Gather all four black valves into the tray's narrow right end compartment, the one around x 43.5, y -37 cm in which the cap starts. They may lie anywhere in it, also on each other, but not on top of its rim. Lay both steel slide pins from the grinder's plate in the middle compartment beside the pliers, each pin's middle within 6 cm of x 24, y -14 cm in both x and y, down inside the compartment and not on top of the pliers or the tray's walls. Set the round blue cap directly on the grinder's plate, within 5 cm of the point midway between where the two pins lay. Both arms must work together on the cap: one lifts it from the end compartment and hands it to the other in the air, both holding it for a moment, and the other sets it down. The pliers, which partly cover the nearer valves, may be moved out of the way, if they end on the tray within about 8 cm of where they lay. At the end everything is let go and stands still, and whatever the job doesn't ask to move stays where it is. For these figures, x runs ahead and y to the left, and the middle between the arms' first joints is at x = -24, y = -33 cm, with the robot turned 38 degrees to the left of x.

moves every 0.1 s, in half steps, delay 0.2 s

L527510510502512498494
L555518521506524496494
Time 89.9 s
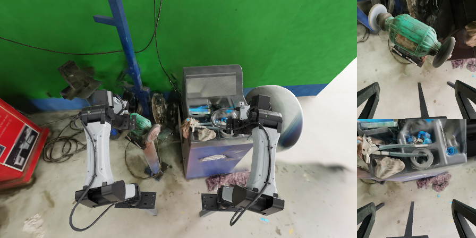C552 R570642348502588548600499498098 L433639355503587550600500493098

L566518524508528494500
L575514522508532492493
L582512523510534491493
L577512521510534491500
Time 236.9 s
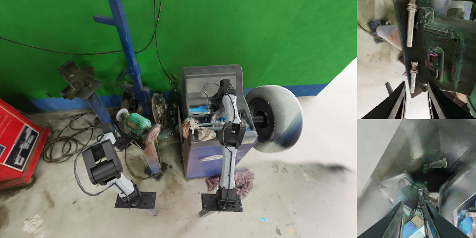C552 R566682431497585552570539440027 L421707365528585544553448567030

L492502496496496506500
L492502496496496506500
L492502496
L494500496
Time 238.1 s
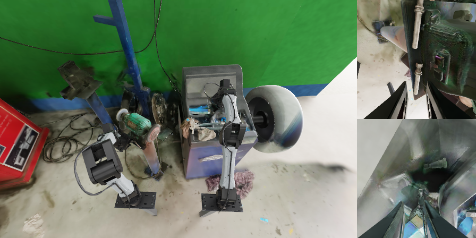C552 R566683431497585552570539440024 L420708364525587542554451569026

R497526510498500506500 L516516499498508504500
R497506510502500506500 L514518497496508504500
R498496508502500504500 L514516497496508504500
R500502506 L516520497496508502500
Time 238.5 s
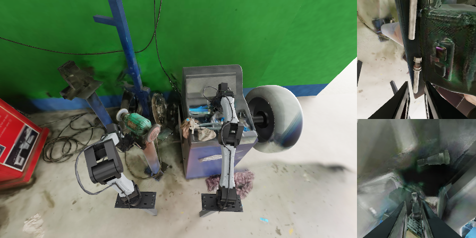C552 R565692432495588547570537438020 L424710364526588540557453567022

R500502506 L510518495498506502500
R500502506 L510518495498506502500
R500502506500502502500 L512520495496506502500
R500508504 L514520497496508502500
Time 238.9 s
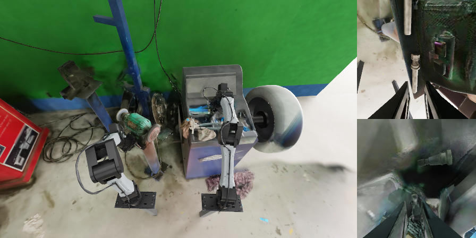C552 R565694432494588547569537438020 L426711363526589539560454566022

R500510504 L514520497496508502500
R500502504 L508518496496506502500
L504514496
L502512498
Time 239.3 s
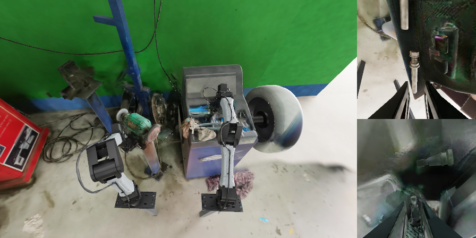C552 R565695433494589546569537438020 L428712363526589537562455565022

L502512498
L502512498
L502512498
L502510498
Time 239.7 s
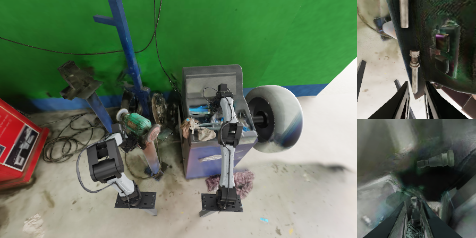C552 R565695433494588547569537438020 L428713363525590537562456565022

L502504500
hold
hold
hold
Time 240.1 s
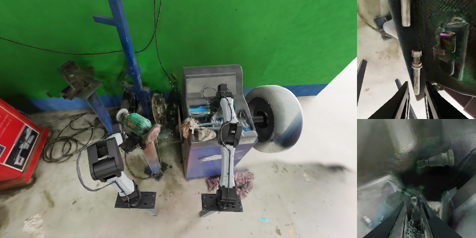C552 R565695433494588547569537438020 L428714363526590536563457565022

hold
R496506500 L500506502
R492514500 L502510502
R492510496 L504510500
R498500494 L504510500
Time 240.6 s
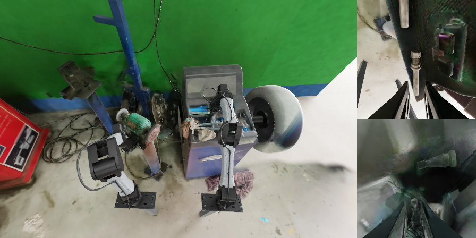C552 R564697434493588547569538438020 L428714363526590536563456564022

R502496494 L504510502
R502496496 L502508500
R502500496 L504510500
R500504498 L504510502
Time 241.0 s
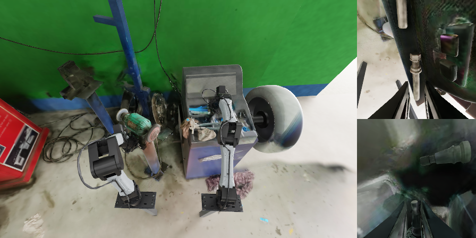C552 R563699434492588547568540438020 L429716364526590536564456563022

R500508498 L504510500
R500510498 L502506498
R498510498
R498510496
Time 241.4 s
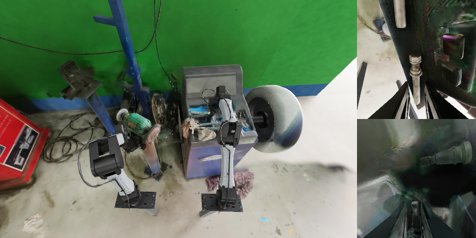C552 R563699434492587548568540439020 L429717364526590536565457563022

R498510496
R498510496
R498510496
R498510496
R498510496
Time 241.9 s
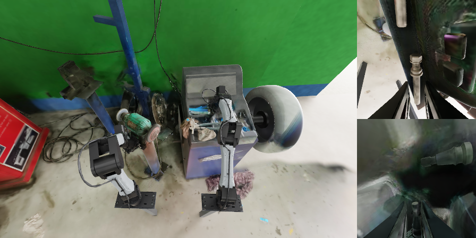C552 R563700435492587548568540439020 L429717364526590536564457563022

R500510496
R500510496
R500510496
R500510496
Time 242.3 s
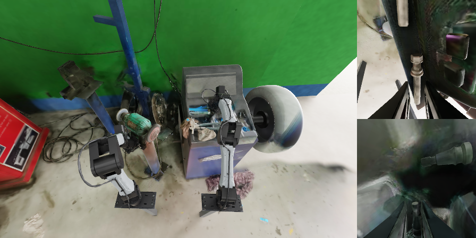C552 R563700435493587548568539438020 L429717364526590536563457564022

R500510496
R500508496
R500508496
R500508496
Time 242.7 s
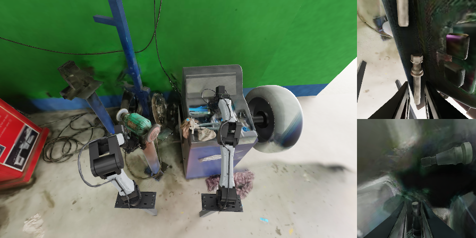C552 R563700435494587548568539438020 L429717364526590536563457564022

R500508498
R500508498
R500508498
R500508498
R500508498
R500506498
R500506498
R500506500
R500504500
R500506500
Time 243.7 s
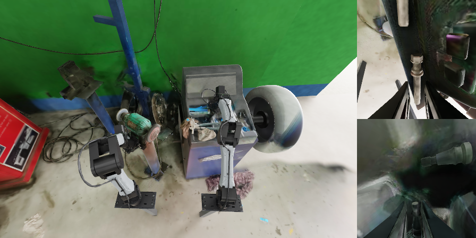C552 R563700435494587548568539438020 L429717364526590536563457564022

R500506500
R500504500
R498504500
R500504500
R500504500
R500504500
R500504500
R500506500498500502494 L500500500500500500492
R500508500498500502494 L500500500500500500492
R500508502500500502489 L502500502500500498488
R498508504500500502490 L504498504502502498490
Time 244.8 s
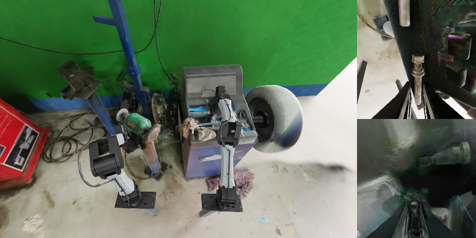C552 R563700434494588548568538438016 L429718364525590535564457564017

R498508502500500502492 L506498508504502496492
R498508502500500502495 L506494508504504498493
R498508502500500502495 L506494508504506498495
R498508502 L506494508504506498495
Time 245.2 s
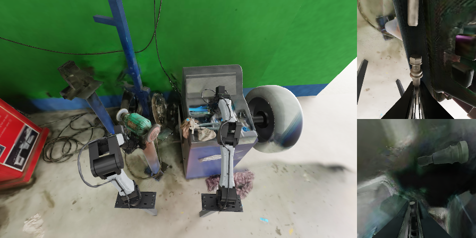C552 R563700434494588547568538438010 L428718363524591534562458566008

R498508502 L506494508504506498494
R498508502 L506494508504506498494
R498508502 L506494508504506498494
R498508502 L506494508504506498494
R498508502 L506494508504506498494
R498508502 L506494508504506498494
R498508502 L506494508504506498494
R498508502 L506494508504506498494
R498508502 L506494508504506498494
R498508502 L506494508504506498494
R498508502 L506494508504506498494
R502504506 L504488504504506498494
R506498508 L502482502504506498494
R511494513502498502491 L498470498504506498494
R515492517508498502491 L496460494506506498494
R519488521510498501491 L490444495508504500494
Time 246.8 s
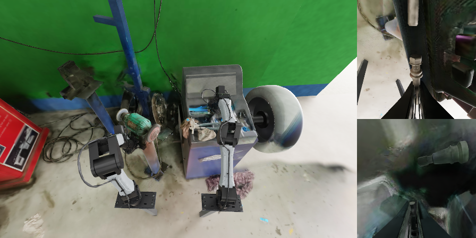C552 R563700434494589546568537437010 L429718363524591534563458566007

R523484523512500501491 L480428501512502501494
R523472523514500499491 L474416502514502501494
R523460523516500499491 L472410508516502503494
R523442519518500497491 L475426520518502505494
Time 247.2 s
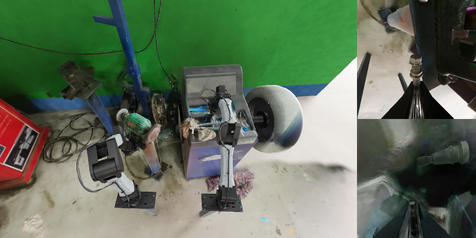C552 R563700434493589545568538437010 L429715357527592528562461567007

R523426517520498497491 L481444525518504505494
R525418515520500497491 L487460523516502503494
R525408515522500497491 L489464521514502501494
R525400515524500497491 L489464521514502501494
